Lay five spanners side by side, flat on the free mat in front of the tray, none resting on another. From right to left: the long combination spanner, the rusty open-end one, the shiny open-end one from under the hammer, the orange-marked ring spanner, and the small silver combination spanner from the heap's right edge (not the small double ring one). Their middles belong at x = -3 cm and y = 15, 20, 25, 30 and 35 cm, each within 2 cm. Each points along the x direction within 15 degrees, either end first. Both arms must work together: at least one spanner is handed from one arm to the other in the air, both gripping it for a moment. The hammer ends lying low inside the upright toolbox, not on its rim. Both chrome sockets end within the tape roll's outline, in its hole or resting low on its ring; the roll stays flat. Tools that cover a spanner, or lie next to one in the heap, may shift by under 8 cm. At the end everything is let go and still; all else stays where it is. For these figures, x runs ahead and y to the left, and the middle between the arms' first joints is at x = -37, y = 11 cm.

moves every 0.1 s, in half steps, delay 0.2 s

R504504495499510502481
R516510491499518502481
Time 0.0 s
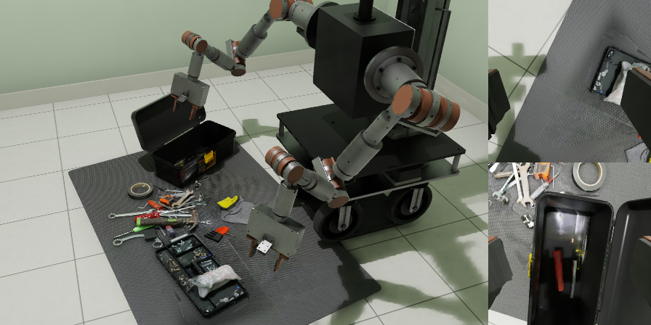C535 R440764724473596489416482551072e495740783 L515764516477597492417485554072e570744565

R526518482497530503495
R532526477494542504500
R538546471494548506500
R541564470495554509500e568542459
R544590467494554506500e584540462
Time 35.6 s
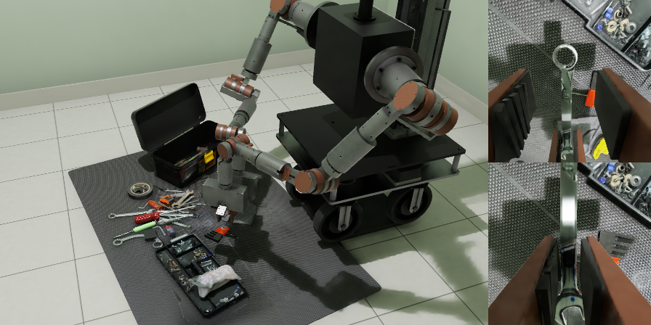C535 R491810623489595471406500535012e509741721 L485806607499600500406499534038e547728560

L504514501
L502504501
hold
hold
hold
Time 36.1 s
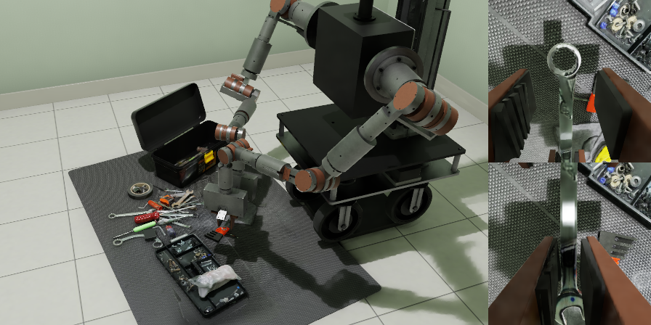C535 R491810623489595471406500535012e508741721 L486811608500600500406500534038e548728562

L502500501500502500463
L502500501500502500463
L502500501500500500484
L500500500500500500488
L500500500500500500488
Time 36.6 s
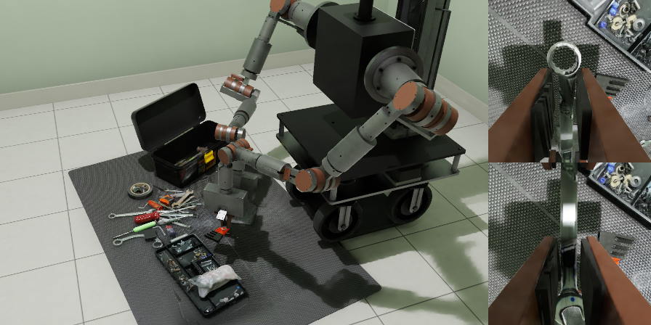C535 R491810623489595471406500534012e508741721 L486811608499600500406499534013e548728562

L500498500500500500488
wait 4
R500500500500500500514
R500500500500500500511
R500500500
hold
hold
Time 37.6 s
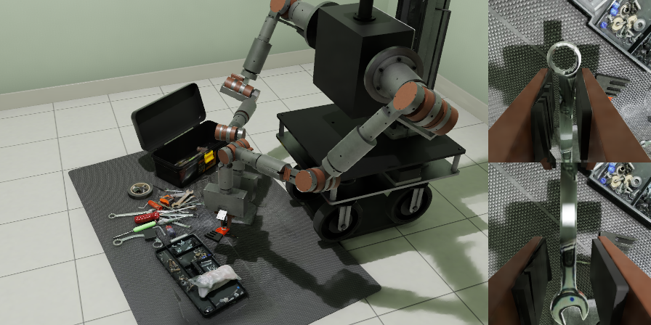C535 R491810623489595471406500534023e508741721 L486811608499600500406500534013e548728562

hold
R502484505
R502468511500502500500
R480480527500520500500 L504512489
R459498543500534500500 L508526477
R442522554500544500500 L523538472500518500490
R430542560500554500500 L534544470500534500490
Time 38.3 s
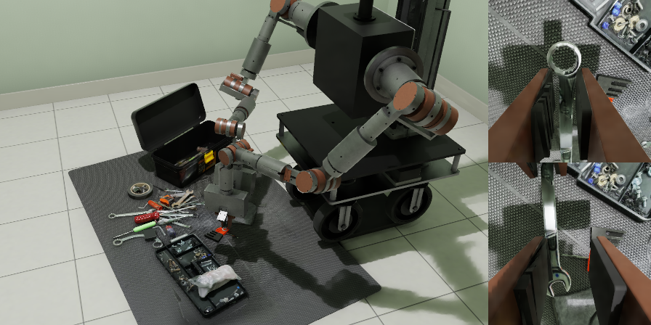C535 R488806627486595472410500544022e508742724 L486813607500600500406500534013e549730561

R430548560500556500500 L543546469498544499490
R430548560502554501500 L548546473498554499490
R430546560500554500500 L549546475501556498490e545538476
R430544560500556500500 L549546475501554498490e551540482
R432544560501554498500 L550542480500550500490
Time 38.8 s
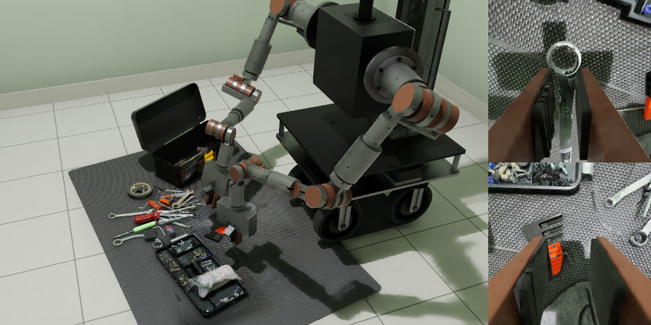C535 R469816642474595482444500583022e510745729 L496824599499600499428500569013e555736552

R433544557500554500500 L544540478500548500490
R440538549502546501500e504494478 L534542482500536500490
R452530538500536500500 L524540487498524499490e535526515
R468520525498526499500 L513538494498512499490e533526533
R479512518500518500500 L505538504
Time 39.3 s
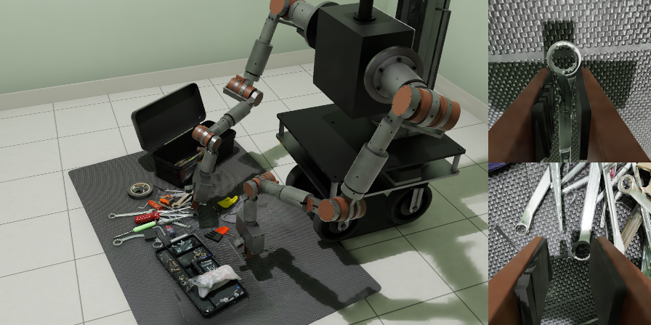C535 R451828658469595497490500599022e511745727 L506835594499600500464500593013e564742546

R488506509500510500500 L501530503
L502520501
L500510500e508506513
Le509506512
L501500504
